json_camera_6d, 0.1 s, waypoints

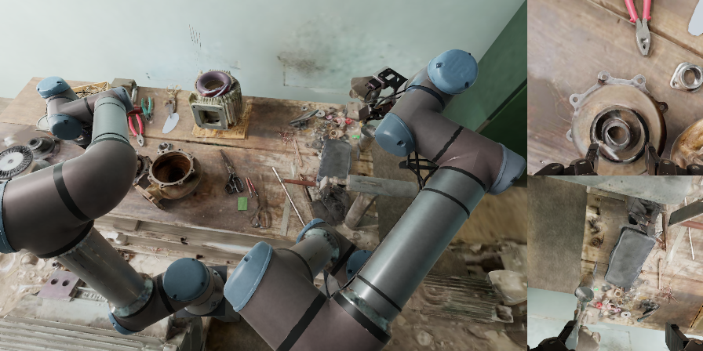R 328 -160 781, 1 6 100, -100 5 0, 87. L -581 -92 1051, 8 53 84, 95 -29 9, 51. Camera 1009, -2 -52 -85
{"right": {"position": [0.328, -0.160, 0.781], "rotation": [0.045, 0.997, -0.057, -0.999, 0.046, 0.005], "gripper": 0.087}, "left": {"position": [-0.581, -0.092, 1.051], "rotation": [-0.287, -0.797, 0.532, 0.954, -0.285, 0.088], "gripper": 0.051}}

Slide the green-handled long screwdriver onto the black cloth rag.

{"right": {"position": [0.280, -0.169, 0.881], "rotation": [0.112, 0.957, -0.268, -0.989, 0.080, -0.128], "gripper": 0.088}, "left": {"position": [-0.580, -0.092, 1.050], "rotation": [-0.284, -0.798, 0.531, 0.956, -0.280, 0.089], "gripper": 0.050}}
